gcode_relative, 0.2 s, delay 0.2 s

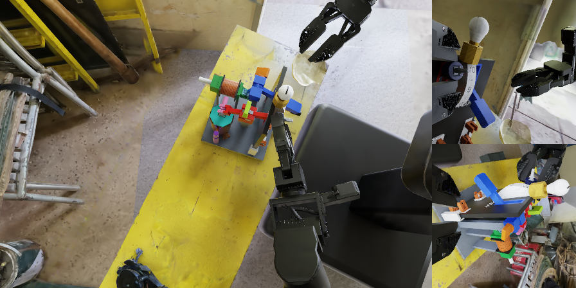R 268 -175 198, 33 80 -50, 92 -38 0, 21. L 264 36 236, 50 -84 -18, -40 -5 -91, 28. Camera 314 268 913, 9 -18 -98, -90 -44 0

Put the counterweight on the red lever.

T1 G91 G1 X0.0 Y0.0 Z0.0 A0.0 B0.0 C0.0 S21.7
T2 G91 G1 X-1.2 Y-0.5 Z0.2 A-0.2 B0.0 C0.0 S40.0
